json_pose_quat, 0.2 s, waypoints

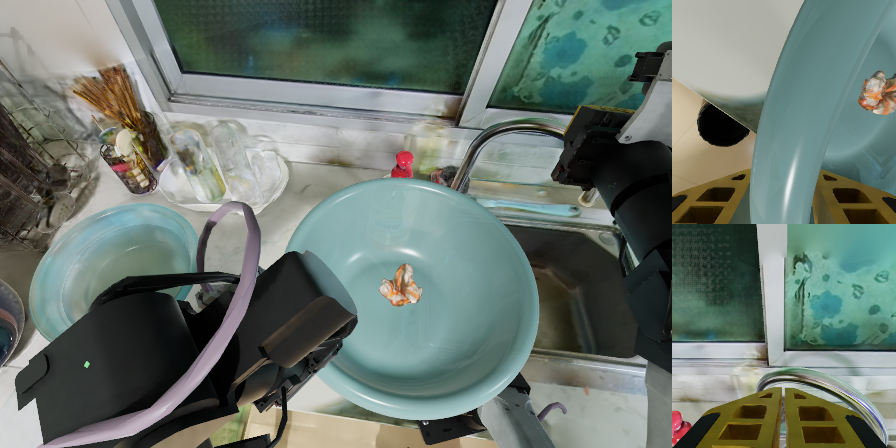R 222 -311 457, 92 -34 -18, -34 -94 0, 0. L 96 24 290, 25 -35 -90, 41 -81 42, 25. Camera -12 18 713, 53 -11 -84, -21 -98 0
{"right": {"position": [0.222, -0.311, 0.457], "rotation": [0.113, 0.757, -0.133, 0.630], "gripper": 0.000}, "left": {"position": [0.096, 0.024, 0.290], "rotation": [0.204, 0.948, 0.232, 0.080], "gripper": 0.025}}

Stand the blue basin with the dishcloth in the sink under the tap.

{"right": {"position": [0.222, -0.311, 0.458]}, "left": {"position": [0.098, -0.005, 0.288], "rotation": [0.196, 0.945, 0.240, 0.106], "gripper": 0.000}}
